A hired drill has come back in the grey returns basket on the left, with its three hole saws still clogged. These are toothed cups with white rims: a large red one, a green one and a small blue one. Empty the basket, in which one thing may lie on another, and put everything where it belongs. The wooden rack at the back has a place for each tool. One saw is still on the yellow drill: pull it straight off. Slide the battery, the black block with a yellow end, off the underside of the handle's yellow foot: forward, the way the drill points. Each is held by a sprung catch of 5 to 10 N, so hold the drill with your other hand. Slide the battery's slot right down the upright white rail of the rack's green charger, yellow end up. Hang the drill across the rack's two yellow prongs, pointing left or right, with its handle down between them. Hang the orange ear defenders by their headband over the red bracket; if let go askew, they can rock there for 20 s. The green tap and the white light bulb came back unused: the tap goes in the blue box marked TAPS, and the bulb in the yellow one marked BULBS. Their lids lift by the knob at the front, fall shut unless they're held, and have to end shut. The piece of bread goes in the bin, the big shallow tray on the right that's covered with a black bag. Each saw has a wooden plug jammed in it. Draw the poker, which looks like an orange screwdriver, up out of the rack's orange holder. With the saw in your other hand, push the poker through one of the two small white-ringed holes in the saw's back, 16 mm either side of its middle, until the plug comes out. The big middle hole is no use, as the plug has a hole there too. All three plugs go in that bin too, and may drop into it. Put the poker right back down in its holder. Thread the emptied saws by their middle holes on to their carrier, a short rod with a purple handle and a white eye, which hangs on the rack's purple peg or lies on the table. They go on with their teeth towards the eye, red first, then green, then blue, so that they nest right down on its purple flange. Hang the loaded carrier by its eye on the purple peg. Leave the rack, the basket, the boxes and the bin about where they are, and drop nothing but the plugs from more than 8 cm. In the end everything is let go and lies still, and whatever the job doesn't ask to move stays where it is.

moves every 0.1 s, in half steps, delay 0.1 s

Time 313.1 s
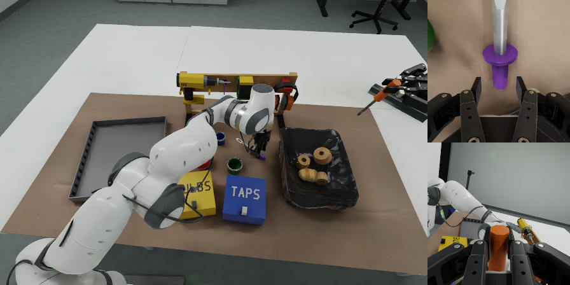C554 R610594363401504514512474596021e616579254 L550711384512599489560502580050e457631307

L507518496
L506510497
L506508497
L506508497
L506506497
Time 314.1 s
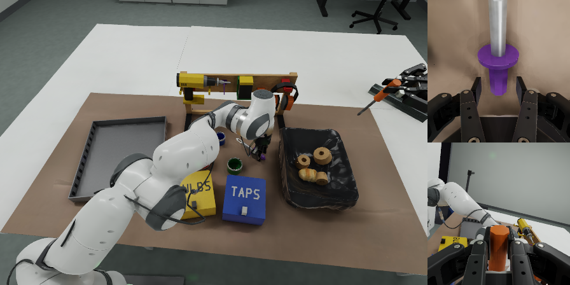C554 R610594363401504514512474596021e616579254 L551714384513599490560500580050e457631307

L497492497
L499492496
L499494496
L499496496
L497498497
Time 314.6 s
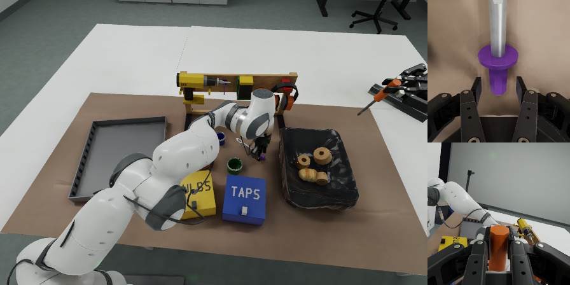C554 R610594363401504514512474596021e616579254 L551713384513599490560500580050e457631307

hold
hold
hold
hold
hold
R500530500482504489490 L500500500500500500460
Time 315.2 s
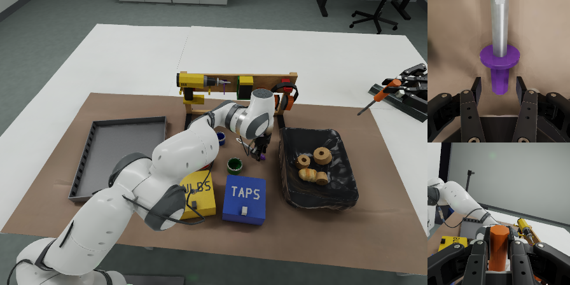C554 R610594363401504514512474596021e616578254 L551713383513599490560500580050e457630306

R500560500463510480490 L500500500500500500460
R499590499439516466490 L500500500500500500460
R495606494423520459490 L500500500500500500468
R489614488416524455490 L500500500500500500478
R487616485415526453490 L500500500500500500478
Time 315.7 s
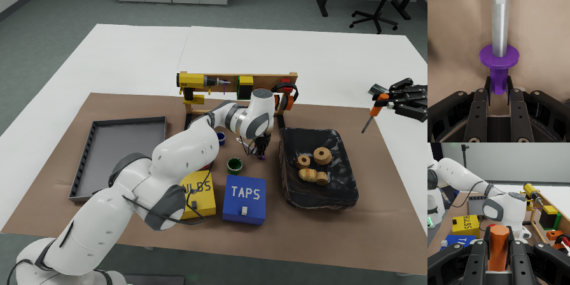C554 R612613364407533514517505598021e615578254 L551713383513599490560500580022e457630306

R487618485415528453490 L500500500500500500478
R488620484413528452490
R495616488418532450490 L500480500
R502610493423536448490 L500460500
R514602504433542447490 L500424500
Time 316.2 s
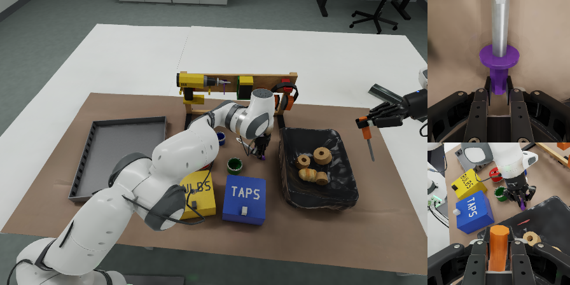C554 R612636362427568502542543580021e612578254 L551712383513599490560500580022e457629306

R522596510441548443490 L500396497500502500490
R533586516449552438490 L505382490502520487490
R540576521457554434490 L509382483503538476490
R548564529468558426490 L510396469502562460490
R555554534476560419490 L508406461504576451490
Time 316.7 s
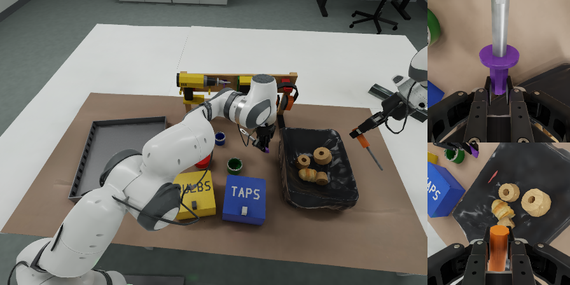C554 R620652366463593494581535547021e609578256 L553692382521597489573492568022e453621304

R551540545487560417490 L502414458509582444490
R547530552497560419490 L495418456513580443490
R533514564509558427490 L490416456523578442490
R523504573520556433490 L487412455530574441490
R508486584534550439490 L480412456540568440490
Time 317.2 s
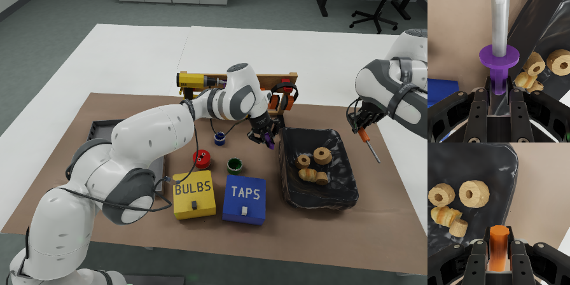C554 R629656377516599498598485514021e606579259 L554677376548585479587456520022e441606302

R495470593544544444490 L471412459546564440490
R477450606559538449490 L458418462554558441490
R464436618571532450490 L449420465561554442490
R446430619576526459490 L437428468571548447490
R433432614576520464490 L429434469576542450490
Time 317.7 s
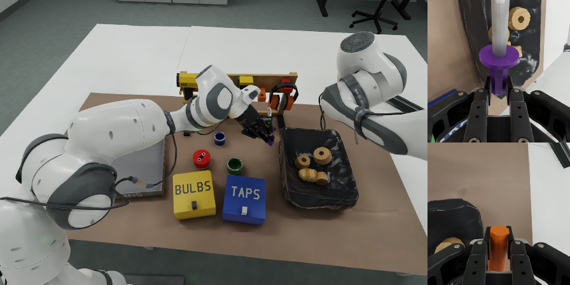C554 R624644398553580528585451480021e602580262 L549662371572567480560426468022e427592294

R415438600573514477490 L418444469580534457490
R440462568550510490490 L436460474561522472490
R433462563550504496490 L428466474566520475490
R413456559551496503490 L425470473573518480490
R433466545539498505490 L440474481562514485490
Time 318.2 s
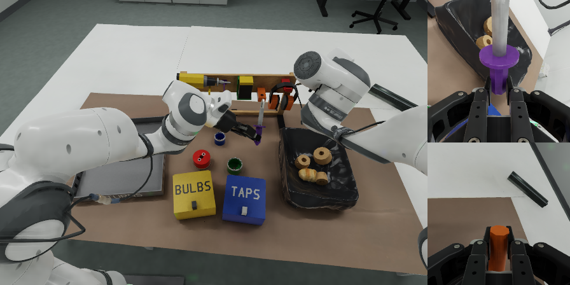C554 R608634413562557554579453460021e599580264 L535657367584554493534438429022e417582280

R410468538541492509490 L423480475569512487490
R392462541546486512490 L405488470580512490490
R366456545554480516490 L384498464594512494490
R350458543556478517490 L365516455598512504490
R345460540556476520490 L355522447597510512490
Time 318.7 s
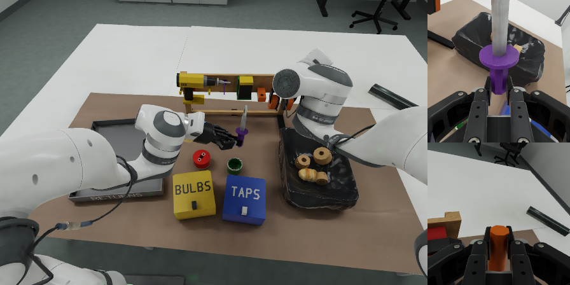C554 R584625421550540577586469460021e597581264 L516660363588547513525479405022e411578263

R349464542553476520490 L374518449583508514490e476498360
R353464549553476520490 L400508455567506512490e485504376
R382478555544480519490 L445490472543504509490
R406492560537484518490 L482478484525504504490
R447514564523492514490 L510468493513506499490
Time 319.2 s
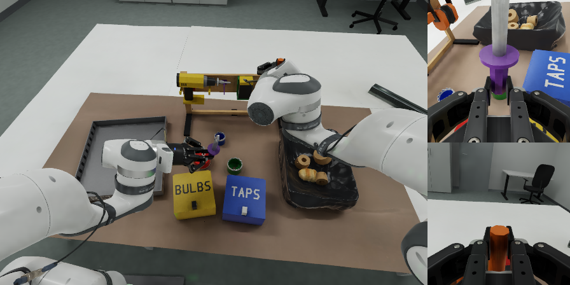C554 R556619427532516593594487470021e593583269 L494668356584546530524518405022e407577246

R477530564514498512490 L523466501509506498490
R497532556509502510490 L525468504507506496490
R504526550507504510490 L525468504507506496490
R508514536505504509490 L524470505504504496490
R511502525507504507490 L518476505
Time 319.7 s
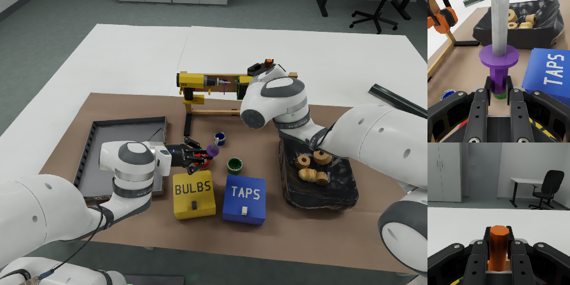C554 R551626435529513595595490472021e591587276 L496666356584545529522521405022e407578243

R513494518507504507490 L511484503
R512492513507504507490 L504494502
R514492512507504507490
R514494512505504509490
R514496512504504507490
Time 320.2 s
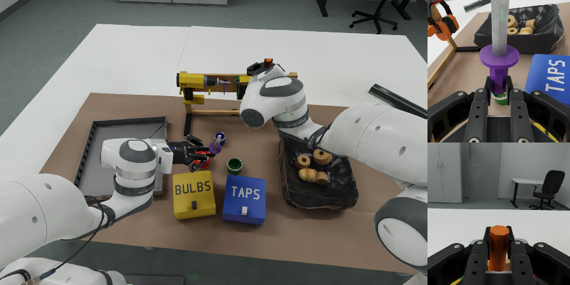C554 R552625436529512595596491472021e591588278 L497663356585544530522522405022e408578243

R511498509503504503490
R508500506
R503502503
hold
hold
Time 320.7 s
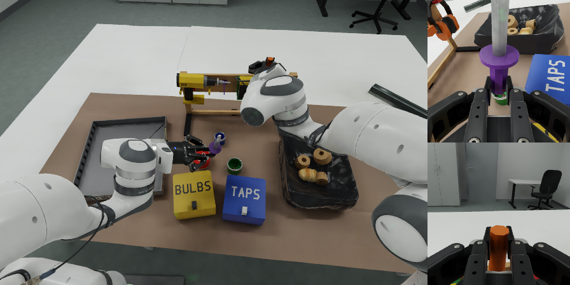C554 R553625437531511595595493470021e591589279 L497663356585544530522522405022e408578243

hold
hold
hold
hold
hold
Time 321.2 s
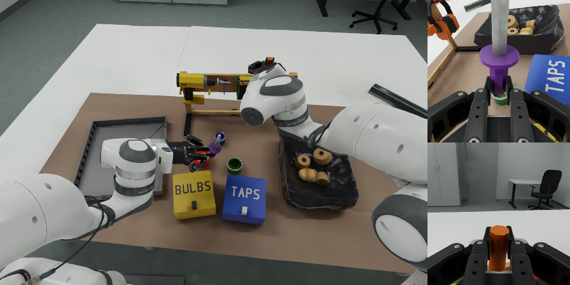C554 R553625437530511595595493470021e591589279 L497664356585544529522521405022e408578243

R501504499
R500508497
R502514496
R502520496
R500524494499500501490
R502524493
R503522492
R502520490
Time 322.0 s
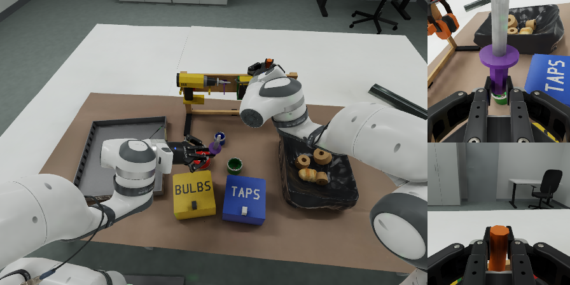C554 R553628438530512595595493470021e591589280 L497664356585544529522521405022e408578243

R503516489
R503512489
R503508489
R503508489
R503508489
R503508489
R503506489
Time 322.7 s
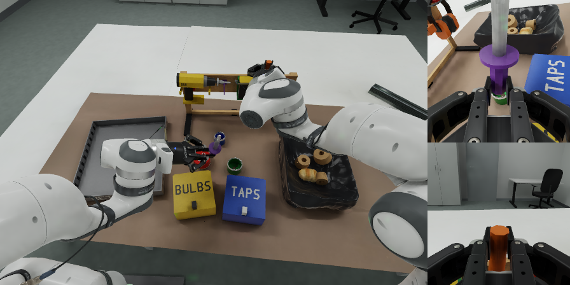C554 R553629437530512595595493470021e591590280 L497664356585544529522521405022e408578243

R502502490
R503498492
R502494493
R502494493
R502494496
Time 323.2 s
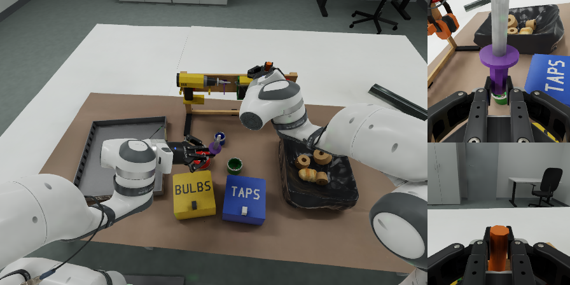C554 R553630437530512595595493470021e591589280 L497664356585544529522521405022e408578243

R502496496
hold
hold
hold
hold
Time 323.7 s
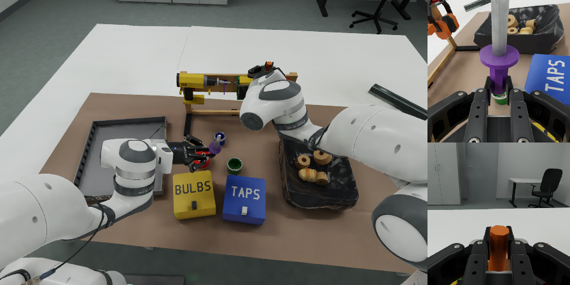C554 R553629436530512595595493470021e591589279 L497664356585544529522521405022e408578243

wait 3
R501502504
R500504503
R500508503
R498510504
R498512504
R498514504
R497514506
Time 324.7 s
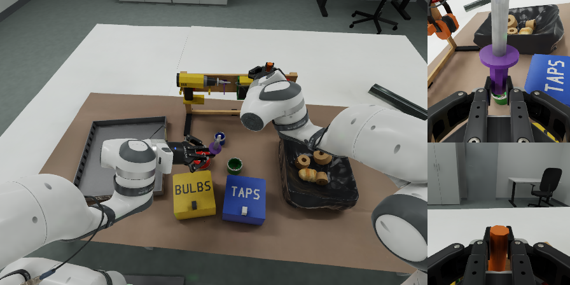C554 R554630436531512594595493470021e591589279 L497664356585544529522521405022e408578243

R497516506
R495516507
R495516507
R495514507
R495516507
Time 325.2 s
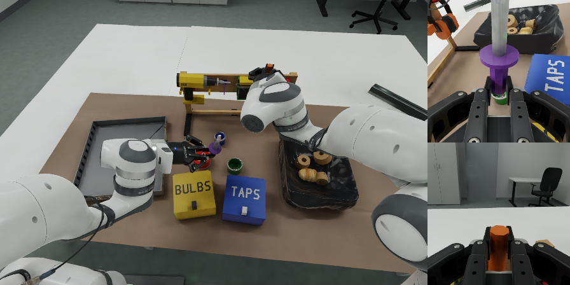C554 R554632436530512595595494470021e591589279 L497664356585544529522521405022e407578243

R495516507
R495516507
R495516507
R495514507
R495514507
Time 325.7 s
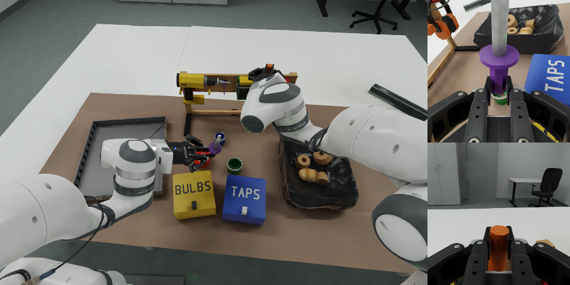C554 R554632436530512595595494470021e591589279 L497664356585544529522521405022e407578243

R495514507
R495512507
R498512507
R500502506
R500490506
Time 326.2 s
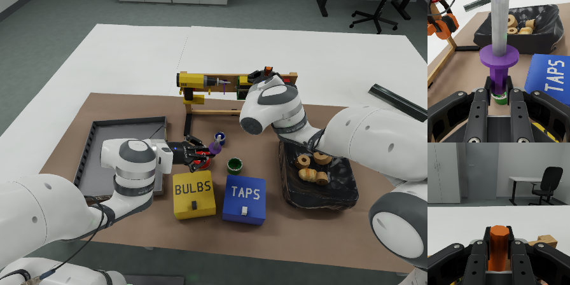C554 R553636436530513594595493470021e591590280 L497664356585544529522521405022e407578243

R500480503
R500480503
R499484501
R500490500
R499494499
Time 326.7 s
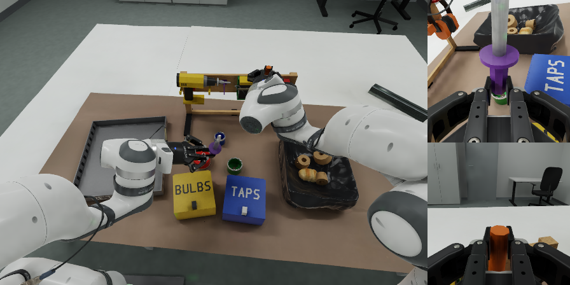C554 R553634437530512595595494470021e591590281 L497664356585544529522521405022e407578243

hold
hold
hold
hold
hold
hold
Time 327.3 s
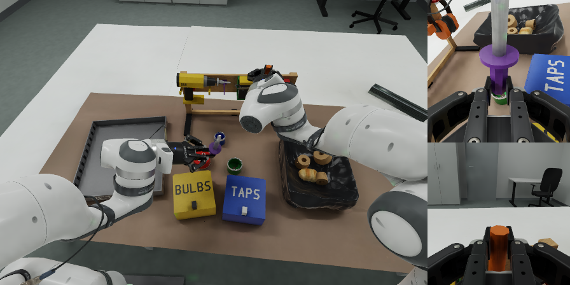C554 R553633437530512595595493470021e591590281 L497664356585544529522521405022e407578243

R500508497499498501490
R500518497499494501490
R499532499500490500490
R497544497500484500490
R499560499501476501490
R500572497501470504490
R503578497498466507490
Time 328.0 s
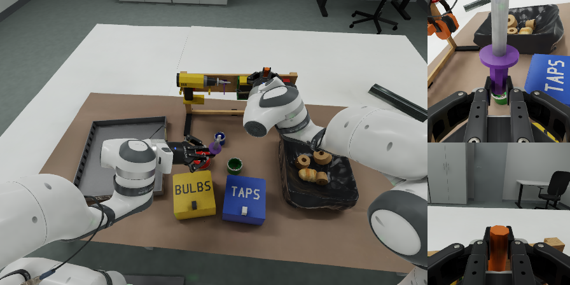C554 R552638437521510597598491480021e591590281 L497664356585544529522521405022e407578243

R502580496495466507490
R502570496495472507490
R502560496497478506490
R502550496497484506490
R502544496497488506490
